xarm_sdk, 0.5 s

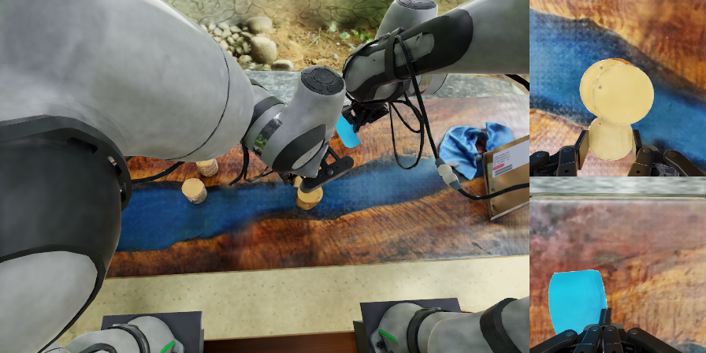R 530 -259 50, -7 3 -100, 3 -100 -3, 0. L 387 -83 45, -2 0 -100, -45 89 0, 51. Camera 82 18 720, 42 -1 -91, -5 -100 -1
right.set_servo_cartesian([530.0, -259.2, 49.7, -178.4, 3.9, 1.9])
right.set_gripper_position(4)
left.set_servo_cartesian([386.6, -83.3, 45.0, 179.8, -1.0, -153.0])
left.set_gripper_position(481)

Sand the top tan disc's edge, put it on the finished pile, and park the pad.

right.set_servo_cartesian([536.3, -260.5, 24.1, -180.3, 3.2, 2.3])
right.set_gripper_position(0)
left.set_servo_cartesian([397.6, -85.2, 19.2, 180.1, -0.3, -153.0])
left.set_gripper_position(383)
